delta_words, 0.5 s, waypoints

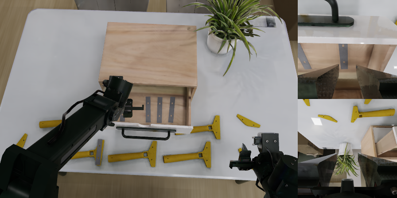R 305 735 154, 0 66 75, -100 -1 1, 44. L -107 780 299, -1 92 39, -100 -2 2, 29. Camera 969, 0 92 39, 100 1 0

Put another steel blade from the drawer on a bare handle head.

R right 0 open 1 L right 9 down 11 away 16 ccw 1 tipright 1 open 1
